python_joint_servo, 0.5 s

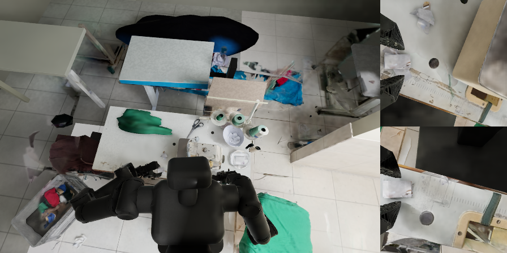R joints 38 -22 11 -111 67 8 63, 114 -220 12, -2 14 -99, 99 11 0, 40. L joints 21 62 -33 -112 7 20 -23, 191 212 48, 15 -48 -87, -95 -31 0, 43. Camera 16 -14 1451, 34 0 -94, -2 -100 -1
right.servo_j([0.659, -0.382, 0.198, -1.944, 1.176, 0.144, 1.095])
right.gripper.move(0.040)
left.servo_j([0.364, 1.078, -0.580, -1.961, 0.115, 0.353, -0.405])
left.gripper.move(0.043)

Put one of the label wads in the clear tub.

right.servo_j([0.686, -0.387, 0.184, -1.996, 1.177, 0.152, 1.121])
right.gripper.move(0.019)
left.gripper.move(0.044)
